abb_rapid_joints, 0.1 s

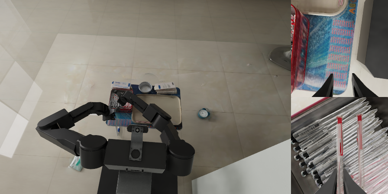R joints -50 -11 61 -49 -37 10 59, 504 189 37, 23 41 -89, 88 -48 0, 8. L joints 47 -61 -69 107 59 -36 -52, 331 210 98, 6 -42 -90, -99 -15 1, 26. Camera -180 -43 1248, 52 2 -85, 7 -100 1
T_ROB_R: MoveAbsJ [-50.4,-10.9,61.3,-49.2,-37.5,10.1,59.2], vmax, fine, tool0;
T_ROB_R: g_MoveTo 8.3;
T_ROB_L: MoveAbsJ [47.1,-60.9,-68.7,107.1,58.8,-35.9,-52.3], vmax, fine, tool0;
T_ROB_L: g_MoveTo 25.8;

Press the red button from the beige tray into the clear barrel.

T_ROB_R: MoveAbsJ [-50.3,-11.1,61.5,-48.8,-37.4,9.9,59.0], vmax, fine, tool0;
T_ROB_R: g_MoveTo 3.5;
T_ROB_L: g_MoveTo 26.2;
